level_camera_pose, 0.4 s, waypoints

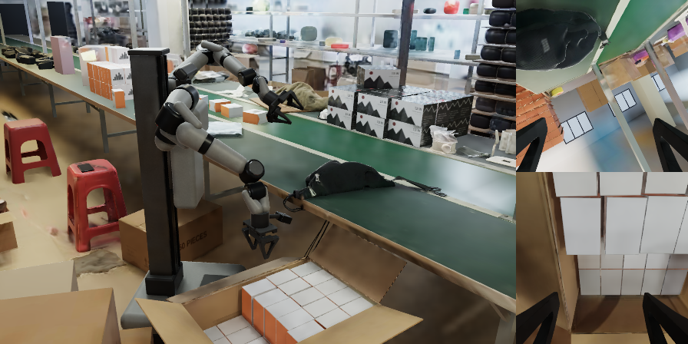R 6 714 1243, 0 100 -2, 54 -2 -84, 68. L 143 393 1727, 81 46 -35, 56 -45 70, 88. Camera 1092, 0 34 94, 100 0 0
R502678561500600498554498416068 L536598682581546465556455570088

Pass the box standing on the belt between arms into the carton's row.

R500679561498600499554500416068 L536598682581546465556455570090
